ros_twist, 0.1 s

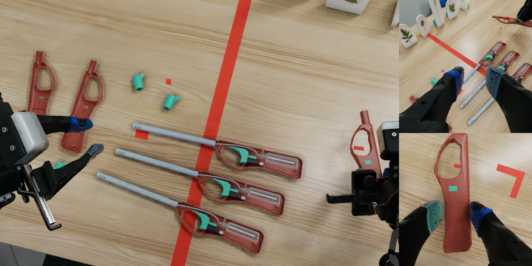R 305 -246 56, 49 16 -86, 30 -95 0, 29. L 225 117 214, 63 -69 -36, -75 -65 -7, 25. Camera 58 -54 902, 28 7 -96, 24 -97 0

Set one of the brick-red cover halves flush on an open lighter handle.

right_twist: {linear: {x: -0.134, y: 0.194, z: 0.054}, angular: {x: -0.03, y: -0.02, z: 0.99}}
right_gripper: {position: 0.016}
left_twist: {linear: {x: -0.030, y: -0.051, z: -0.167}, angular: {x: 0.61, y: 0.21, z: -0.81}}
left_gripper: {position: 0.024}
